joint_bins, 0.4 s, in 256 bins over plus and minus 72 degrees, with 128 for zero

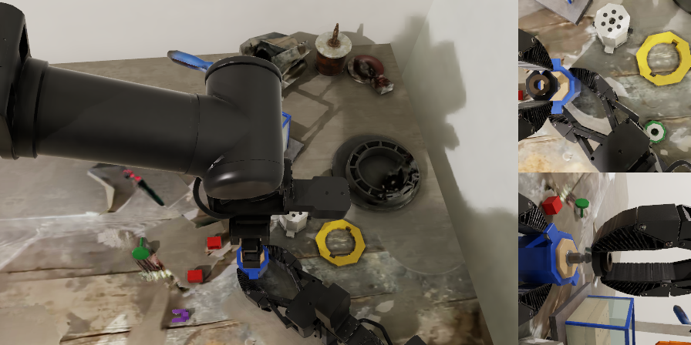R joints -2 -23 45 -97 -12 -2 12, 387 107 34, 54 82 -18, 83 -55 0, 53. L joints 66 153 62 -109 90 67 -10, 388 107 118, 0 -1 -100, -99 -16 0, 35. Camera 150 59 777, 50 8 -86, 15 -99 0

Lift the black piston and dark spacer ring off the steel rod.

128 128 128 128 128 128 128 30 123 118 130 110 149 132 149 0
